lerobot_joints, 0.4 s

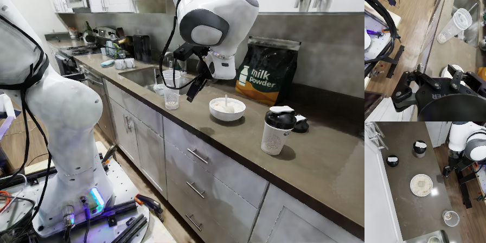R joints 19 -21 -39 -143 22 119 40, 421 -38 178, 9 53 -84, 91 29 28, 87. Camera -23 -494 432, 55 66 -51, 77 -64 0
{"j1.pos": 18.8, "j2.pos": -21.4, "j3.pos": -38.7, "j4.pos": -142.7, "j5.pos": 22.4, "j6.pos": 119.4, "j7.pos": 39.6, "grip.pos": 99}

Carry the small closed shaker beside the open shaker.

{"j1.pos": 18.1, "j2.pos": -14.0, "j3.pos": -51.5, "j4.pos": -138.6, "j5.pos": 33.0, "j6.pos": 112.1, "j7.pos": 30.9, "grip.pos": 100}
